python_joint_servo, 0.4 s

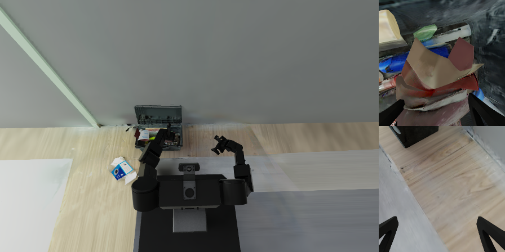R joints -15 24 4 -71 -17 59 42, 442 -226 183, 36 53 -76, 82 -57 0, 98. L joints 43 -7 -41 27 45 -4 -55, 545 147 96, 13 -21 -97, -20 -96 18, 71. Camera -141 19 1571, 48 -2 -88, -2 -100 2
right.servo_j([-0.262, 0.413, 0.075, -1.231, -0.302, 1.024, 0.728])
right.gripper.move(0.098)
left.servo_j([0.752, -0.126, -0.722, 0.475, 0.781, -0.076, -0.957])
left.gripper.move(0.071)

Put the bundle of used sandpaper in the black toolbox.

right.gripper.move(0.100)
left.servo_j([0.754, -0.116, -0.725, 0.454, 0.781, -0.082, -0.957])
left.gripper.move(0.065)
